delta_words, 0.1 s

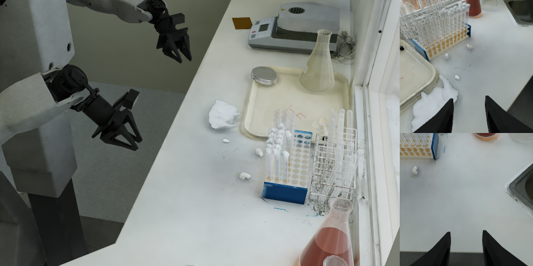R -157 751 954, 70 70 -16, -22 0 -98, 33. L -48 767 1406, 47 42 -77, -85 0 -52, 34. Base. Camera 994, 0 60 80, 100 0 0

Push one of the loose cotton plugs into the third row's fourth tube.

R right 0 tipaway 0 open 1 L right 0 tipaway 0 open 1 B510499500
